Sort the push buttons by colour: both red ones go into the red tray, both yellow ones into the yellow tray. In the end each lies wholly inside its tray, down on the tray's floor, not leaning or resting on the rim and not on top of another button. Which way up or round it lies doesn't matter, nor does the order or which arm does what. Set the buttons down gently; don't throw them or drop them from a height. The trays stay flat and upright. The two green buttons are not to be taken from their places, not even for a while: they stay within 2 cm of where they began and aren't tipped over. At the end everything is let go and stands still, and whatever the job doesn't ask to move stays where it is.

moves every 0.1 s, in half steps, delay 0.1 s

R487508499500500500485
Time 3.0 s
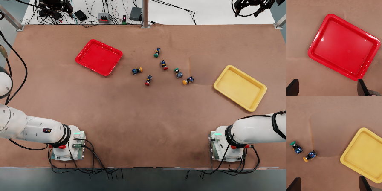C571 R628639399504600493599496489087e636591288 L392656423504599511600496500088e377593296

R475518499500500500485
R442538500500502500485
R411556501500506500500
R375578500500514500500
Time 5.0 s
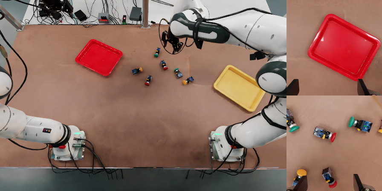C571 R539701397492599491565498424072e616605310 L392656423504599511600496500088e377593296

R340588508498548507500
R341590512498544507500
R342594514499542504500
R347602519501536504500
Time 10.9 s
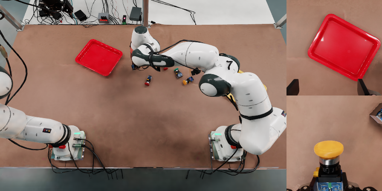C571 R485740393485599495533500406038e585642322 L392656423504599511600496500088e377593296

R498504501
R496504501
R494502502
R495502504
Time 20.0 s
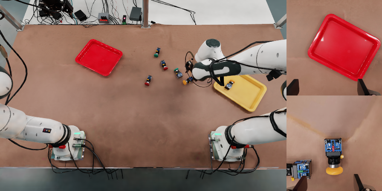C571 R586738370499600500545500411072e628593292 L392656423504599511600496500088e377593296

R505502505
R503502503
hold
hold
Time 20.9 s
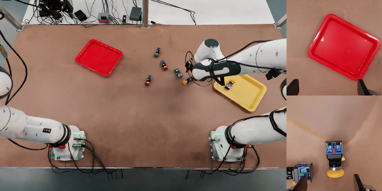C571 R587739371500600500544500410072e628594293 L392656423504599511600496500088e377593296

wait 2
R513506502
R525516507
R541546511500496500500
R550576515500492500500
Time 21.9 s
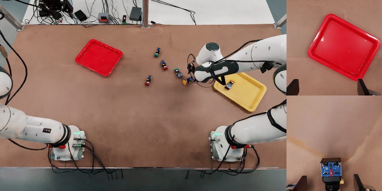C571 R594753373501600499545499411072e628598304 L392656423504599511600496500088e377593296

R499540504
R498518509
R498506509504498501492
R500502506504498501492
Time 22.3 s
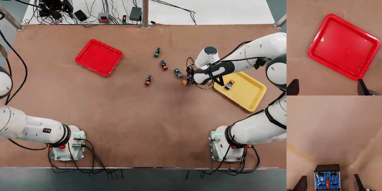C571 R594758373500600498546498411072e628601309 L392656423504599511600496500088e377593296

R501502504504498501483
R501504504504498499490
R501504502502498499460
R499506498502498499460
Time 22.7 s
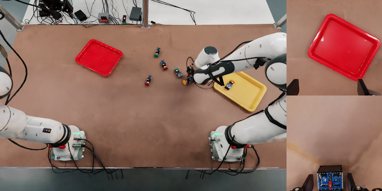C571 R594758374500600499546499411054e628601309 L392656423504599511600496500088e377593296

R499496496500500500460
R501486498500500500461
R503456495500500500462
R503424495500500500462
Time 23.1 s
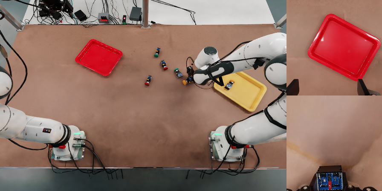C571 R594758374500600500546500411038e628600308 L392656423504599511600496500088e377593296

R503396495
R502376491
R503398489
R506430486
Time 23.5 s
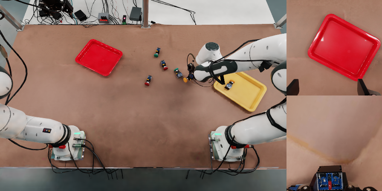C571 R593745376501600501546500411038e628597302 L392656423504599511600496500088e377593296

R507464481
R507486479
R507494479495500504490
R505492482495500504490
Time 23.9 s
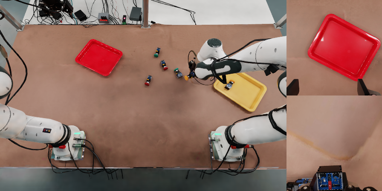C571 R593742375501600501546500411038e629595297 L392656423504599511600496500088e377593296

R504490486
R504488491
R502488493
R501492496
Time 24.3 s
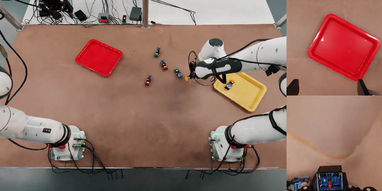C571 R594741374500600499546499411038e629594296 L392656423504599511600496500088e377593296

R499496498
hold
hold
hold
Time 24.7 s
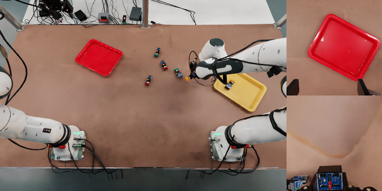C571 R594740373500600500546500411038e629594294 L392656423504599511600496500088e377593296

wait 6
R513502501
R527500499
R564496492
R598490486
R638482479
R663472474
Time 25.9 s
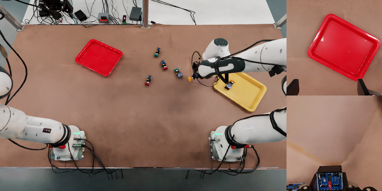C571 R605741373500600498546498411038e631593292 L392656423504599511600496500088e377593296

R678466468
R681464465
R680464461
R676466462
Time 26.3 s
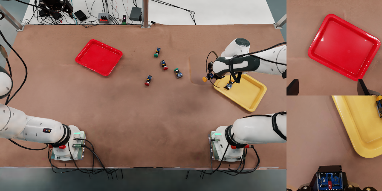C571 R632738369500600498546499411038e636591285 L392656423504599511600496500088e377593296

R672468463
R671468466
R671474466
R674480467
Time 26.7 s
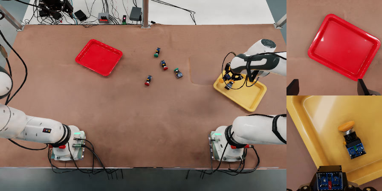C571 R659735365499600499545500411038e640590280 L392656423504599511600496500088e377593296

R672494467
R673508471
R648532480
R628560490
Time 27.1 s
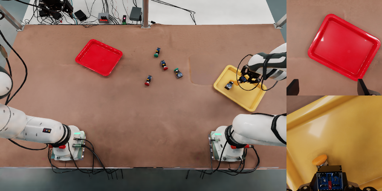C571 R683734358498600501545502411038e644590280 L392656423504599511600496500088e377593296

R588590502
R557612511
R529612515
R517604516
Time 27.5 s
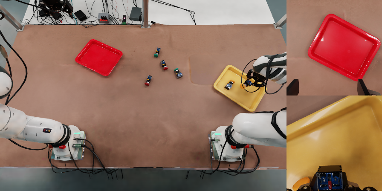C571 R692745356499600500545501411038e649593290 L392656423504599511600496500088e377593296

R511580518
R507558519
R509534518
R511518516
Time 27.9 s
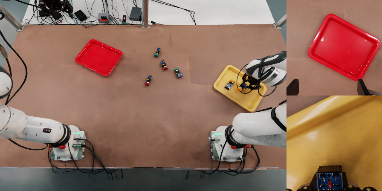C571 R692756357499600499546499411038e652597300 L392656423504599511600496500088e377593296

R512510513
R512508513
R512508511
R509510510
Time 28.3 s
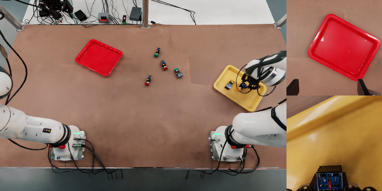C571 R693756358500600499546500411038e653598302 L392656423504599511600496500088e377593296

R506510507500500500523
R503508503500500500523
R501504502500500500523
R500500500500500500517
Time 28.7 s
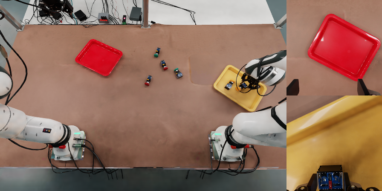C571 R694757359500600499546500411056e654599303 L392656423504599511600496500088e377593296

R499498498500500500505
hold
hold
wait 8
R498484499 L513508494500500500485
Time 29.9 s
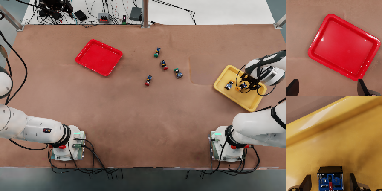C571 R694757359500600499546500411061e654599303 L392656423504599511600496500088e377593296

R498472499 L526516488500500500485
R498436499500500500511 L559536475500502500485
R497404497500500500511 L587554463
R496364495500500500511 L618574445500504500500
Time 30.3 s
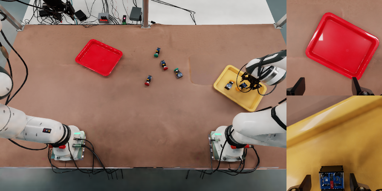C571 R694753359499600500547500412072e652596298 L398660421505599510600495498073e378593295

R494336493 L636584430501506502500
R491340492 L641588420499510502500
R491354490 L640588416499512504500
R492392488 L635588418500514506500
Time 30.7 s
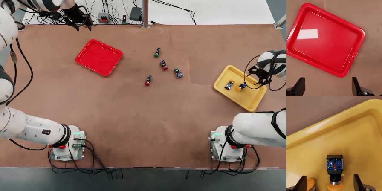C571 R694731360498600502548502412072e647591283 L422674412506600507600494493073e381593294

R497428488496504495500 L629588421500516506500
R501462487495504495500 L629588426500516506500
R505486488493504496500 L630590431500516506500
R505496490493504496500 L634594439500518506500
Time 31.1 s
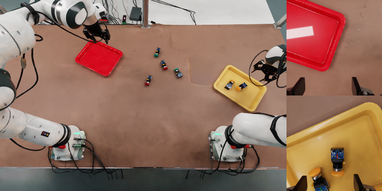C571 R692722360497600503548504412072e644589274 L443686400505600505599495484073e385593294

R508498491494504493500 L637598442500518506500
R508498491494504493500 L640600445500518506500
R508498491494504493500 L640600445500518506500
R505498495495504495500 L643600447498518507500
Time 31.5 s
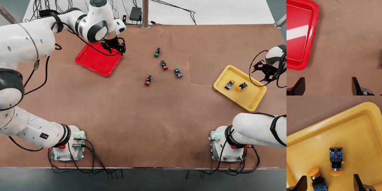C571 R693722359499600501548502412072e644589273 L465701389504600503596497473073e391596299

R501498498 L646596450498518507500
L649596455499516504500
R501496502 L654598458499516504500
R501496502 L651606459499514504500
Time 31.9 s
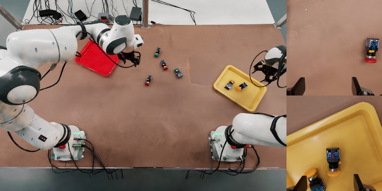C571 R693722358500600500546500411072e644589273 L486715378502600500593499464073e401602306

R501496502 L649610459501512504500
L629608469501506502500
L610604477
L575584493
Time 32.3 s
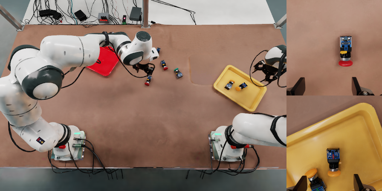C571 R693722359500600500546499411072e644589273 L505731369500600498591499459073e412612313

L549566505
L527538513
L513516517
L507502517507500502500
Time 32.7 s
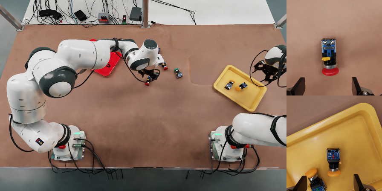C571 R693722359500600499546499411072e644589273 L510739368500600497591498459073e418618316

L506498515507500502500
L507498509
L505502503
L502506499
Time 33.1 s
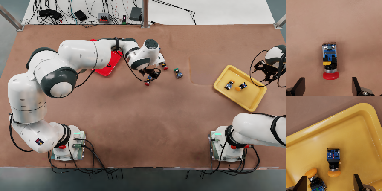C571 R693722359500600499546499411072e644589273 L511738370500600500591500459073e418619316

L498506501
L498504501
hold
hold
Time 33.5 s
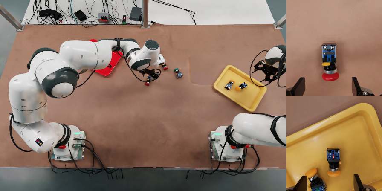C571 R693722359500600500546500411072e644589273 L511739370500600500591500459073e419619317

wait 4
L501508510
L506516521
L510546537500496500500
L516574548498494501500
L515596539
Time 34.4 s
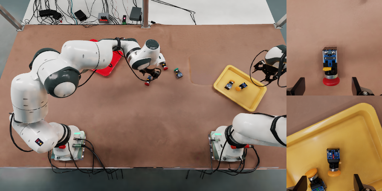C571 R693722359500600500546500411072e644589273 L511743374499600500592501460073e421623319

L517606529
L519588515
L519564507
L516532506
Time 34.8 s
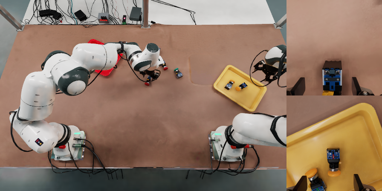C571 R693722359500600500546500411072e644589273 L512757376498600498592501461073e424631323

L512510507
L510498507505498496492
L509496508505498496492
L506498507503498497483
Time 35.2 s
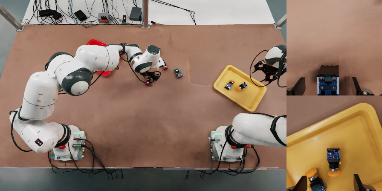C571 R693722359500600500546500411072e644589273 L513759377498600499592501461065e425633323

L505500505503500497490
L503500503501500498460
L502502501501500498460
L499492498499500498460
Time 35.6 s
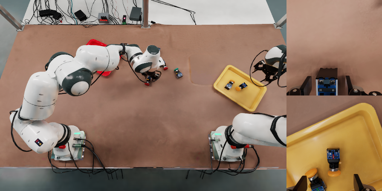C571 R693722359500600500546500411072e644589273 L514759378500600500592500461039e426633323

L498484499500500500462
L495448495500500500470
L495418495500500500470
L494392493498500501470
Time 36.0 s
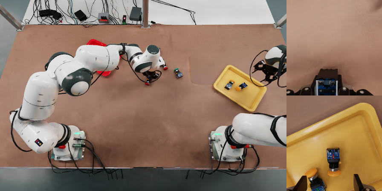C571 R693722359500600499546499411072e644589273 L515756379501600501592500462030e425632322

L488378487
L484408482495500504490
L485442477492500502490
L485476475492500502490
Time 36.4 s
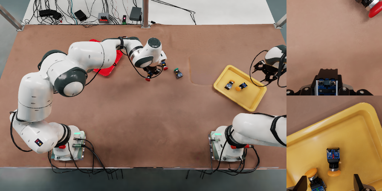C571 R693722359500600499546499411072e644589273 L515741381500600504592501461030e423627320

L484494473490498501490
L486498473490498501490
L487496477490498501490
L490492480492500500490
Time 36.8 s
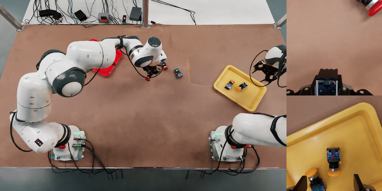C571 R693722359500600499546499411072e644589273 L514742379500600502592501462030e422625319

L492490486
L493488491
L495492497
L496496499
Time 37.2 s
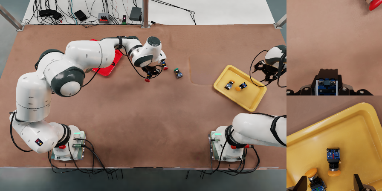C571 R693722359500600499546499411072e644589273 L513741377500600500593500463030e422624319

hold
L500504500
L502504501
L505502503
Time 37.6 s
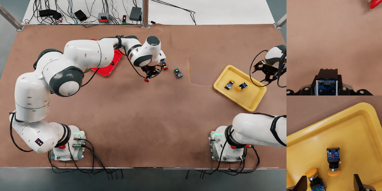C571 R693722359500600499546499411072e644589273 L513740377499600500592500462030e421624319

L505502503
L505502503
L505502503
L505502503
L505502503
L493500510
L480500518
L448494538
L419490552
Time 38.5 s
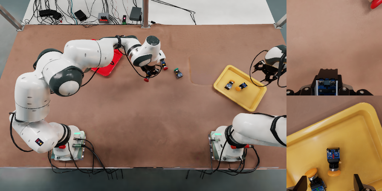C571 R693722359500600499546499411072e644589273 L511741379499600499592500461030e419623320

L381484570
L354478579
L339474584
L334472583
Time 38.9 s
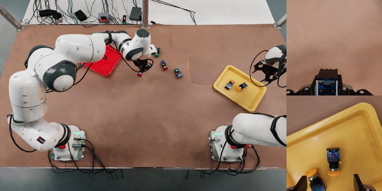C571 R693722359500600499546499411072e644589273 L493739391499600498592500461030e412620323

L336472580
L339474577
L342474579
L343476578
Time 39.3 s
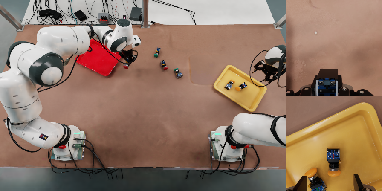C571 R693722359500600499546499411072e644589273 L469735405499600498592500461030e402615324

L346480580
L347484581
L350500580
L352514580
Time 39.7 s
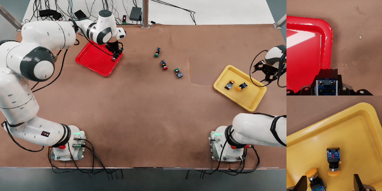C571 R693722359500600499546499411072e644589273 L445733419500600499592500461030e393613326

L379538570
L403560561
L446588543
L478608531
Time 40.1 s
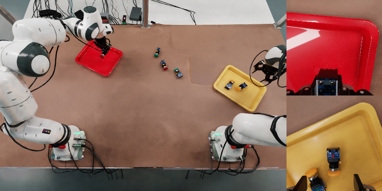C571 R693722359500600499546499411072e644589273 L426738427499600499592500462030e388615329

L502608520
L511600516
L509574518
L507552519
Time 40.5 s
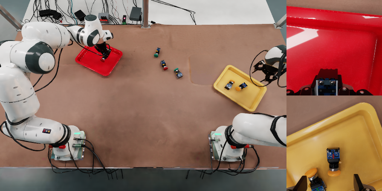C571 R693722359500600499546499411072e644589273 L426753426501600498592498462030e388620334

L504530522
L502516520505500505490
L502510520505500505490
L501508518505500505490
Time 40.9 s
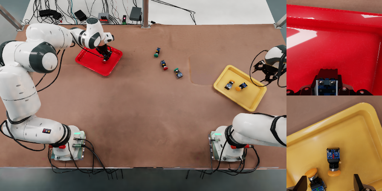C571 R693722359500600500546500411072e644589273 L426756427502600498592497462030e389623336

L501510518505500505490
L499510517505500505490
L498510515504500505524
L499510511503500503524
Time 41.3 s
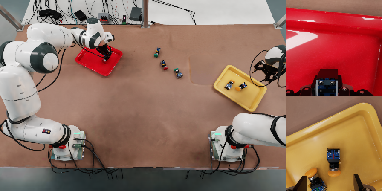C571 R693722359500600500546500411072e644589273 L426756428501600499592499462030e389623336

L498506509503500503524
L497504505501498502517
hold
hold
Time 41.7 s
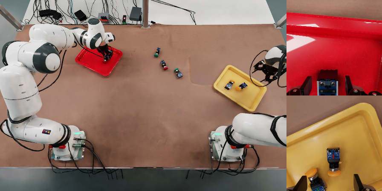C571 R693722359500600500546500411072e644589273 L427757429500600500592500462054e390624337

hold
L499498496
L499498496
L499498496
L499498496
L499498496
L499498496
L499498496
hold
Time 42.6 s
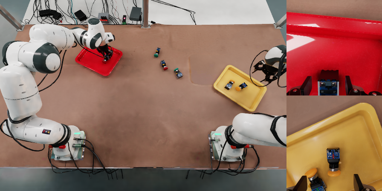C571 R693722359500600500546500411072e644589273 L426757429500600500593500462054e390625337

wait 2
L500484500
L500468500
L501434498500500500518
L505402495501500498518
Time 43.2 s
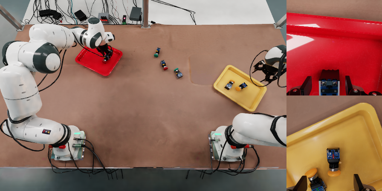C571 R693722359500600500546500411072e644589273 L426755430499600499593501462055e390623336

L525384487501498498517
L545380477501496496505
L587400461500488492500
L621422449499484488500
